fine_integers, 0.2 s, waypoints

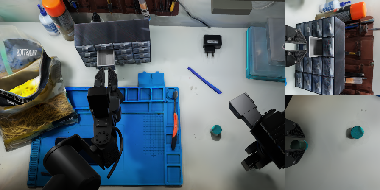R 239 -261 70, -12 -8 -99, 53 -85 0, 25. L 462 151 100, 92 12 -37, 13 -99 0, 15. Camera 157 10 867, 30 4 -95, 5 -100 -3
23878,-26122,6981,29715,8588,-2174,2499,46210,15111,9981,-25345,-1607,-17163,1495

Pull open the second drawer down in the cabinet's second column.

23869,-26130,6980,29715,8588,-2175,1725,45805,15089,9885,-25383,-1570,-17129,880
